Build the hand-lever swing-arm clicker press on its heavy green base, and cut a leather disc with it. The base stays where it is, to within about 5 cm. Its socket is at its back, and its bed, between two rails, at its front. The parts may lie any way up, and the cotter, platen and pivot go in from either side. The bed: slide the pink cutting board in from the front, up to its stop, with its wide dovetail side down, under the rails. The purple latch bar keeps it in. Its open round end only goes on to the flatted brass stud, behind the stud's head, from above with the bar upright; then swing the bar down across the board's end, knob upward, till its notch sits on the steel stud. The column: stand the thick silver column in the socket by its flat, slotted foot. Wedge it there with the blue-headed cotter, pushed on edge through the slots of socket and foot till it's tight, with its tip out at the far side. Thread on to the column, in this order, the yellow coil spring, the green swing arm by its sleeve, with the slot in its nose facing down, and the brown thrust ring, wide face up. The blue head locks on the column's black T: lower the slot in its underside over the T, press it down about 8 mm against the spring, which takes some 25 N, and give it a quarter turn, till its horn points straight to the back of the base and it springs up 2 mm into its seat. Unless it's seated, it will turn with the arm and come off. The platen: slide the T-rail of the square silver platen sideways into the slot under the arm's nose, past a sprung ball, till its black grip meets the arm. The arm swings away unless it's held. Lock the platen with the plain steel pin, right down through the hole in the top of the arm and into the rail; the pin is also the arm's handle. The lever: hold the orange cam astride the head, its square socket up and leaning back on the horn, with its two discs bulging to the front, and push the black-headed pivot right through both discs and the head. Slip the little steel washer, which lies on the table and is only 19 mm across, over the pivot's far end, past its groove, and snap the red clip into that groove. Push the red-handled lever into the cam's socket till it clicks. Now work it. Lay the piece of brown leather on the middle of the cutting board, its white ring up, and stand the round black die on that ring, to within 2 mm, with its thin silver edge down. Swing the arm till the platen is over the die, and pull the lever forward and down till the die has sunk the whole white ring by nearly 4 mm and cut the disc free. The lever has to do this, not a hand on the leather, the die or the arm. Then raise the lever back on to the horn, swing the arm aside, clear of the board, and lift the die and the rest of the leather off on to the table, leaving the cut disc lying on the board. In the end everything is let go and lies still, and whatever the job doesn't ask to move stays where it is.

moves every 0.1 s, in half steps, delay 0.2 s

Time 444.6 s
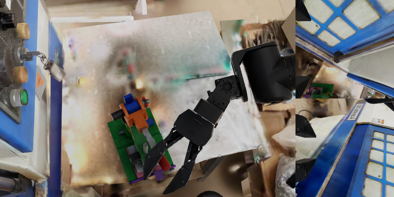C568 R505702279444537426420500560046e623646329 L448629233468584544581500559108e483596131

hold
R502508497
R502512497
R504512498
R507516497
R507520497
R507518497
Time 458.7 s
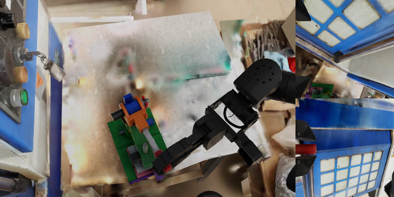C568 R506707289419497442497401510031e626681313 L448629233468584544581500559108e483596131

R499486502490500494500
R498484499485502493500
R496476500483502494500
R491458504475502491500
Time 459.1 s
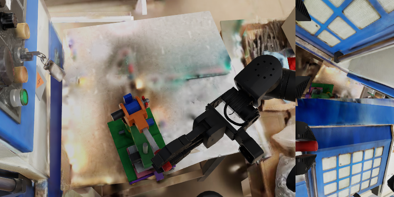C568 R505704291418496443493402517028e626679315 L448629233468584544581500559108e483596131

R487444509467504489500
R485450512465504485500
R487460513464504482500
R485462517467504482500
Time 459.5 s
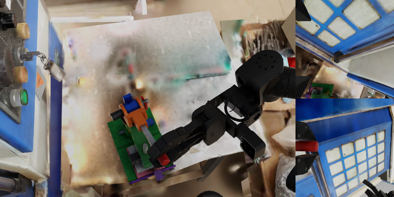C568 R503693293415491447486409538028e627673318 L448629233468584544581500559108e483596131

R484466518467502482500
R484468521465502480500
R482468524465502480500
R483472527467502482500e496466514
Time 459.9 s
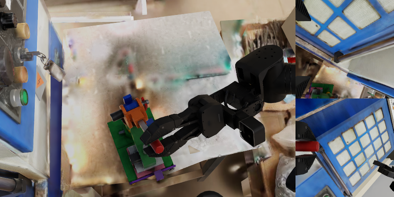C568 R499684299413488453477424561028e626664323 L448629233468584544581500559108e483596131

R484474530467502482500
R483480532467502482500
R482482533467502482500
R482484536466502479500
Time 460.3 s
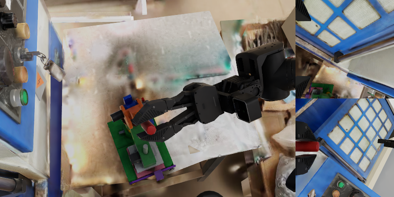C568 R495677306410489457470445578028e625657326 L448629233468584544581500559108e483596131

R482486536466502479500
R483492539468500480500
R483496539468500480500
R482496543468500480500
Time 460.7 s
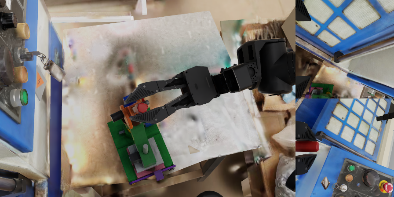C568 R491673315408491461465471589028e623649329 L448629233468584544581500559108e483596131

R481494542469500481500
R480496544470500484500
R484498537472498485500
R489496529480500490500e496494502
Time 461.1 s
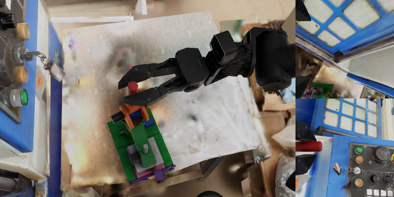C568 R487673324407496463463499593028e622645330 L448629233468584544581500559108e483596131

R491498522486500492500
R492506521488500490500
R493504522488500493500
R494502517489500495500e507530493
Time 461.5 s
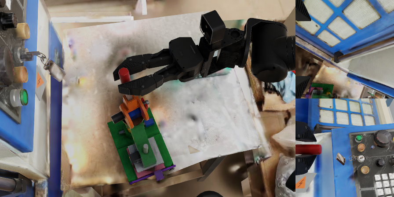C568 R485673329407498463463514592028e622646330 L448629233468584544581500559108e483596131

R494500517490502496500
R495500511493500496500
R497506512493500496500
R496508514492500495500e505536492
